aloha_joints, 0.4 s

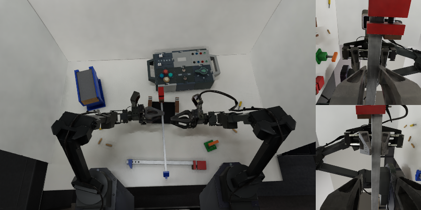R joints 9 20 51 -81 -86 108, 248 -39 209, -1 100 0, 0 0 -100, 42. L joints -16 22 45 -105 84 67, 278 11 208, 1 -100 1, 1 1 100, 15. Camera -20 32 1017, 39 -1 -92, -4 -100 -1
[-0.275, 0.384, 0.780, -1.826, 1.470, 1.168, 0.22, 0.162, 0.342, 0.898, -1.410, -1.496, 1.888, 0.63]

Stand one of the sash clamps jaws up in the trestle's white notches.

[-0.275, 0.384, 0.780, -1.826, 1.470, 1.168, 0.00, 0.248, 0.346, 0.873, -1.332, -1.455, 1.904, 0.62]
